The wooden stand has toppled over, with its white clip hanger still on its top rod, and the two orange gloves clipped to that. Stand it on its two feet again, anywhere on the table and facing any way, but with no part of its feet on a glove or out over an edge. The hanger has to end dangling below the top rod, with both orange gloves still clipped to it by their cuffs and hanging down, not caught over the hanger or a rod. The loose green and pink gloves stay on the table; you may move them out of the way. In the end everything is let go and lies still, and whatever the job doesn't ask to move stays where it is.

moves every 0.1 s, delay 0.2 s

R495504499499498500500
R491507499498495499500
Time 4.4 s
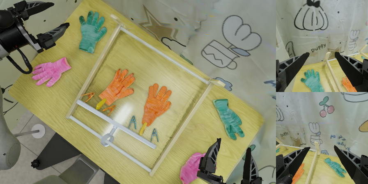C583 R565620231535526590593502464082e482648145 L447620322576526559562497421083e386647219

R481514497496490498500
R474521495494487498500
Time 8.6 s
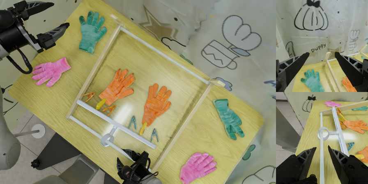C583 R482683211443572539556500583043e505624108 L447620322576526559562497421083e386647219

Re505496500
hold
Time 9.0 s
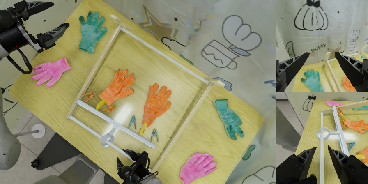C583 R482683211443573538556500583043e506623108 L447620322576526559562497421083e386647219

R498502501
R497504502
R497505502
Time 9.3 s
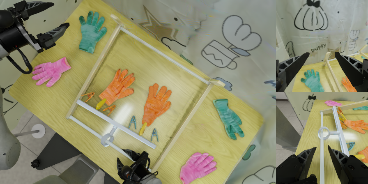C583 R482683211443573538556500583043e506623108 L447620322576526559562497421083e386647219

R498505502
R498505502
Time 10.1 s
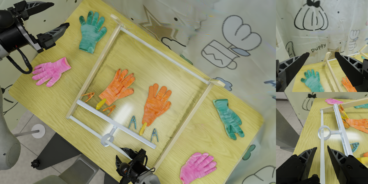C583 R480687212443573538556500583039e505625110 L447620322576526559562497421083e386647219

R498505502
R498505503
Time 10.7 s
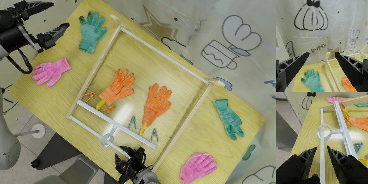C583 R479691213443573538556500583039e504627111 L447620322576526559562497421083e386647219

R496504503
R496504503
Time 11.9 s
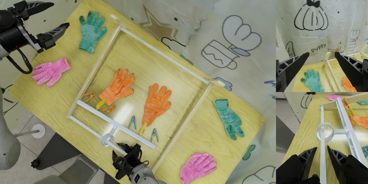C583 R476696215443573538556500583039e502630113 L447620322576526559562497421083e386647219

R500506500
R500500500
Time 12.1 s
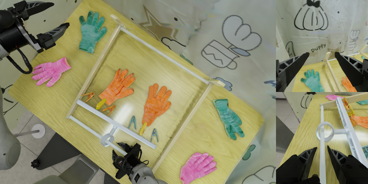C583 R476696215443573538555500583039e502630114 L447620322576526559562497421083e386647219

R500500500500500500500
hold
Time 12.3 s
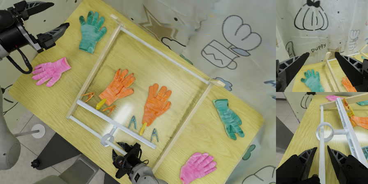C583 R475696216443572538555500583039e502630114 L447620322576526559562497421083e386647219

hold
R500501500500500500462
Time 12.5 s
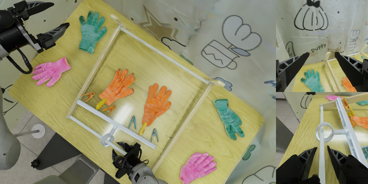C583 R475696216443572538555500583039e502630114 L447620322576526559562497421083e386647219

R500501500500500500462
R501501500500500500476
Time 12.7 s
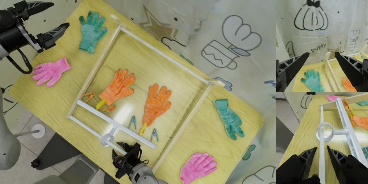C583 R475696216443572538555500583032e502630114 L447620322576526559562497421083e386647219

R501501500500500500488
R501500500500500500488
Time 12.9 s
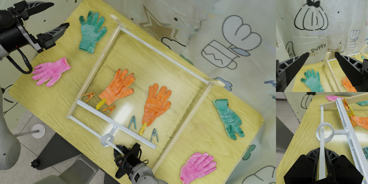C583 R475696216442572538555500583013e502630114 L447620322576526559562497421083e386647219

R501500500500500500488
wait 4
R501494500499500500490
R501487500497500501490
R500470502495500504490
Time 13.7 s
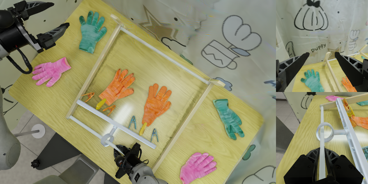C583 R475696215442572538555500583013e502630114 L447620322576526559562497421083e386647219

R499457504493500506490
R500447507492500506490
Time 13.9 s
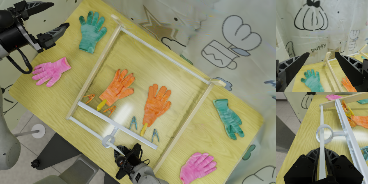C583 R476693215441573535555505583014e504630115 L447620322576526559562497421083e386647219

R501440508491499507490
R502438509491499507490e537487525
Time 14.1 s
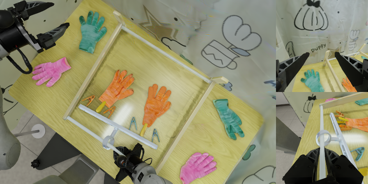C583 R476684215438572530556513582014e507630117 L447620322576526559562497421083e386647219

R502438510491499507490e541482528
R502440507490499507490
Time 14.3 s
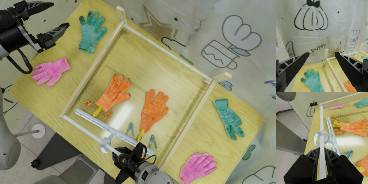C583 R477672216434571525555523580014e512629121 L447620322576526559562497421083e386647219

R501439507489499508490
R499442506490499508490
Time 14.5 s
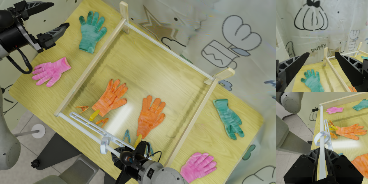C583 R477661218430569519554532578014e521625127 L447620322576526559562497421083e386647219

R499447504490499507490
R497457502492500506490
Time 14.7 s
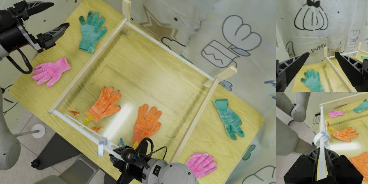C583 R478649219426566514552542574013e527621132 L447620322576526559562497421083e386647219

R496466501494500504490
R495472498494499504490
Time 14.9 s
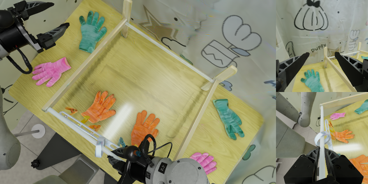C583 R478639220423563510550550571013e534613136 L447620322576526559562497421083e386647219

R496473497494499504490
R494473498494500504490e514458506
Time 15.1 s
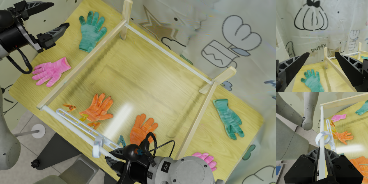C583 R477633221421561508549555568013e539605138 L447620322576526559562497421083e386647219

R492472497494500504490e511458506
R491471496493501504490
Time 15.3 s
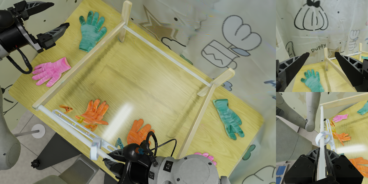C583 R476628221419558506547559565013e542596139 L447620322576526559562497421083e386647219

R489471496493501505490
R487471494493501505490
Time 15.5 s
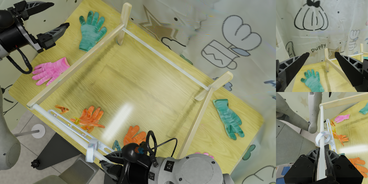C583 R475622220417556504546564562013e544588140 L447620322576526559562497421083e386647219

R484470493493502506490
R481469491492503507490
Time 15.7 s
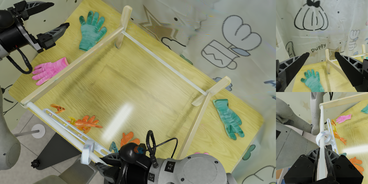C583 R473617220415553503545569557013e545581141 L447620322576526559562497421083e386647219

R479469491492504507490
R478470492492504507490
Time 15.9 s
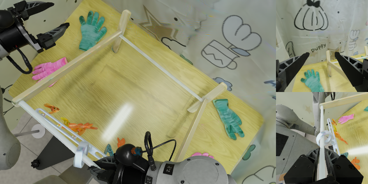C583 R470611219413549502543574552013e545575140 L447620322576526559562497421083e386647219

R477471493492504507490
R479470496491505508490
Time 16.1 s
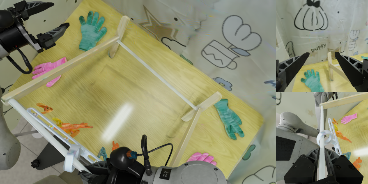C583 R466605218411545503541579546013e544569140 L447620322576526559562497421083e386647219

R482470499491505510490
R492473506493505508490
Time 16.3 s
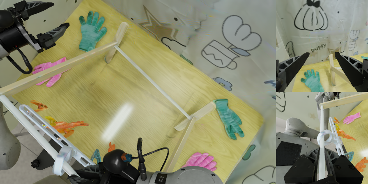C583 R462599218409541505539583539013e544564139 L447620322576526559562497421083e386647219

R500475511494504507490
R512480519497503504490
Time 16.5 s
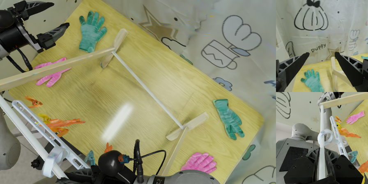C583 R460594219407535506535588532013e543561139 L447620322576526559562497421083e386647219

R519484523499502502490
R521487523
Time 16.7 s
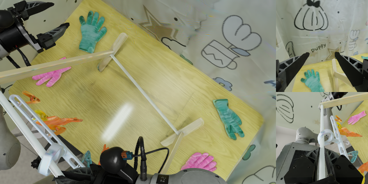C583 R461590222406532508533590528013e542557140 L447620322576526559562497421083e386647219

R523490523501502500490
R525492525503502498490
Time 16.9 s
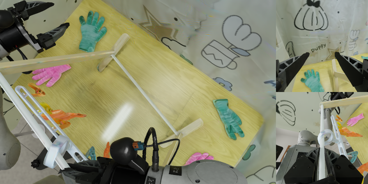C583 R466587226405531509532591527013e541553143 L447620322576526559562497421083e386647219

R526494526504501497490
R517497518502500498490
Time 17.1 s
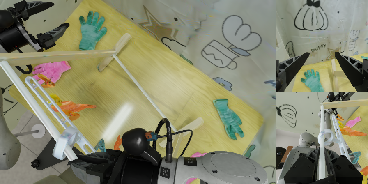C583 R471585231406532510533590528014e541550146 L447620322576526559562497421083e386647219

R517500517503501497490e494487514
R522501521505501494490e493486516
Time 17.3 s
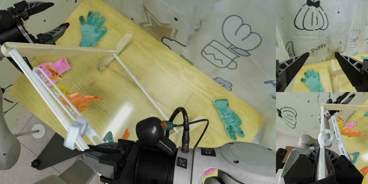C583 R476584235406533511535589530014e540548150 L447620322576526559562497421083e386647219

R527502525506501492490
R518503518504501495490
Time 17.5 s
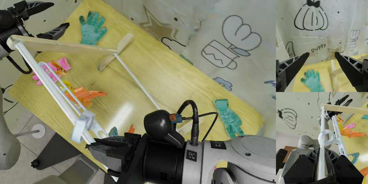C583 R479583239407534513537587532014e539546152 L447620322576526559562497421083e386647219

R518506517505501494490
R523508521507500491490e492489517
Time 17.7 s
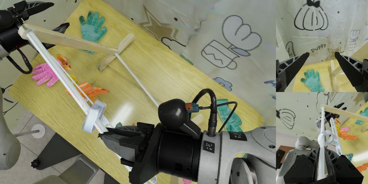C583 R485582243409538515541584536014e539544155 L447620322576526559562497421083e386647219

R527509525508501490490e491488520
R518509516504501492490
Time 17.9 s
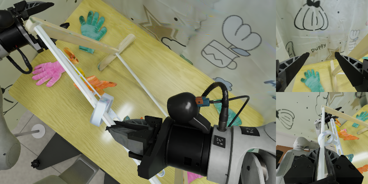C583 R489581247410540518544580540014e538544157 L447620322576526559562497421083e386647219

R518511515504501492490
R523512520506500491490
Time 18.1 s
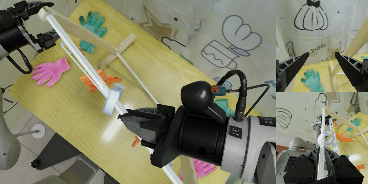C583 R494581251413544521549575544014e536541161 L447620322576526559562497421083e386647219

R526513524507500490490
R516512516503500494490
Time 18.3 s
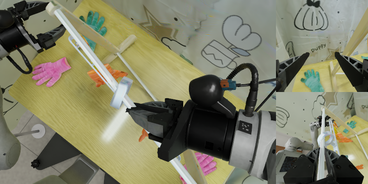C583 R498582255415548524553570547014e536541163 L447620322576526559562497421083e386647219

R513512513503500495490
R515513514504500493490
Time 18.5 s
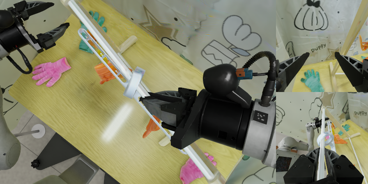C583 R503583259419551527557565550014e535541166 L447620322576526559562497421083e386647219

R514513514504500493490
R511512512503500495490
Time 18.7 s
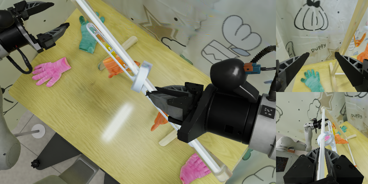C583 R507584262421553529560561552014e535542168 L447620322576526559562497421083e386647219

R508511509502499496490
R504510505
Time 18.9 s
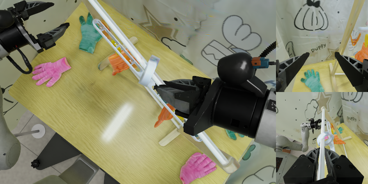C583 R510585265423556532563556554014e535542169 L447620322576526559562497421083e386647219

R501509504500499498490
R501509503501499498490
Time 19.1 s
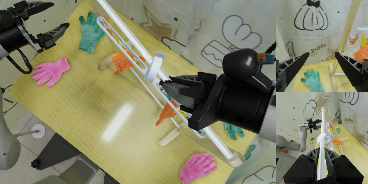C583 R513585267425557533565553555014e535543171 L447620322576526559562497421083e386647219

R501509503
R500509503500499499490
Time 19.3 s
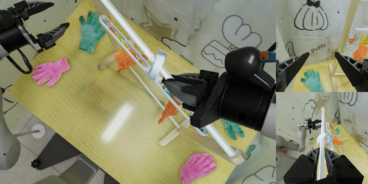C583 R514586268426558534565551556014e535543171 L447620322576526559562497421083e386647219

R500509503500499498490
R500509502
